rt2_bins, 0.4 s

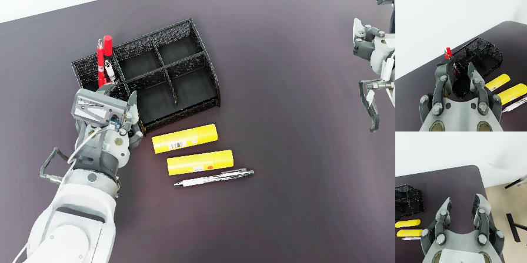R 522 -358 213, 82 -12 -56, -15 -99 -1, 51. L 532 39 154, 87 -42 -24, -47 -86 -18, 26. Camera 221 0 914, 28 -8 -96, -26 -97 0

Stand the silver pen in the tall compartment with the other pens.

0 128 128 128 128 128 128 148 95 116 120 169 152 99 197
